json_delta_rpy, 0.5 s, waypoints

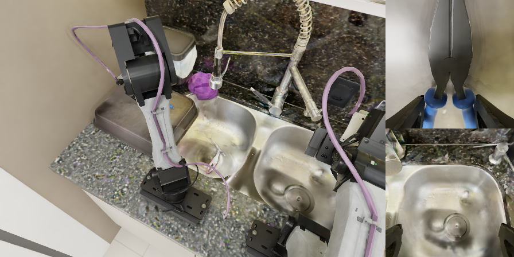R 232 -168 358, 71 0 -71, 0 -100 0, 89. L 224 402 241, 0 -1 -100, 100 -3 0, 44. Camera -200 -4 876, 51 27 -82, 47 -88 0

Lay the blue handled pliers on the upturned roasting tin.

{"right": {"rotation": {"roll": 0.0, "pitch": 0.0, "yaw": 0.1}}, "left": {"position": {"x": -4.9, "y": 0.6, "z": -14.1}, "rotation": {"roll": -0.4, "pitch": 0.8, "yaw": 0.6}, "grip": 0.00}}
